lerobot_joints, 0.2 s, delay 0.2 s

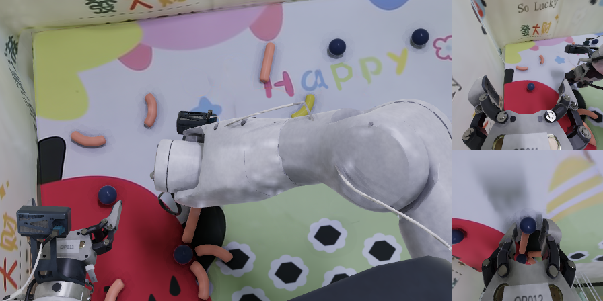R joints 10 -107 -53 -76 119 45 -6, 388 53 27, 16 -5 -99, -23 -97 1, 45. L joints 136 -76 -92 -135 79 -1 -15, 356 248 183, 95 -14 -26, -15 -99 -2, 126. Camera 116 50 1042, 31 -5 -95, -15 -99 0
{"right_j1.pos": 10.4, "right_j2.pos": -106.5, "right_j3.pos": -53.2, "right_j4.pos": -76.4, "right_j5.pos": 119.2, "right_j6.pos": 44.5, "right_j7.pos": -6.2, "right_grip.pos": 36, "left_j1.pos": 136.4, "left_j2.pos": -76.1, "left_j3.pos": -91.5, "left_j4.pos": -135.3, "left_j5.pos": 78.6, "left_j6.pos": -0.6, "left_j7.pos": -14.7, "left_grip.pos": 100}

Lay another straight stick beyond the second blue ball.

{"right_j1.pos": 20.4, "right_j2.pos": -104.2, "right_j3.pos": -50.2, "right_j4.pos": -83.7, "right_j5.pos": 124.4, "right_j6.pos": 45.8, "right_j7.pos": -12.6, "right_grip.pos": 37, "left_j1.pos": 136.4, "left_j2.pos": -76.1, "left_j3.pos": -91.5, "left_j4.pos": -135.3, "left_j5.pos": 78.6, "left_j6.pos": -0.6, "left_j7.pos": -14.7, "left_grip.pos": 100}
